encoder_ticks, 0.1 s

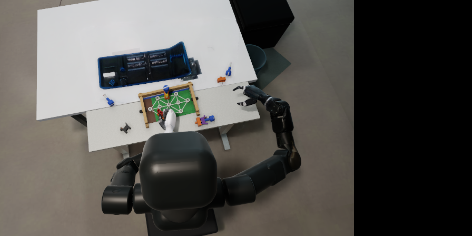R joints -23 -56 6 9 0 -7 45, 440 -338 151, -1 75 -66, 95 22 24, 64, tips -34 77 169, -36 156 179, -33 94 115, -52 95 113, -70 99 108. L joints -23 9 -56 -16 140 -10 -59, 418 58 64, 68 56 -48, 67 -73 10, 14, tips 4 93 163, 5 133 174, 14 99 112, 32 102 111, 50 107 111. Camera 25 -5 1151, 31 -2 -95, -8 -100 -1
1784,1409,2117,2149,2043,1970,2559,64,-34,77,169,-36,156,179,-33,94,115,-52,95,113,-70,99,108,1786,2155,1407,1869,3646,1933,1380,14,4,93,163,5,133,174,14,99,112,32,102,111,50,107,111

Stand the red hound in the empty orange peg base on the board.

1784,1409,2117,2149,2043,1970,2559,69,-34,77,169,-36,156,179,-33,94,115,-52,95,113,-70,99,108,1784,2157,1405,1874,3646,1937,1381,0,4,93,163,5,133,174,14,99,112,32,102,111,50,107,111
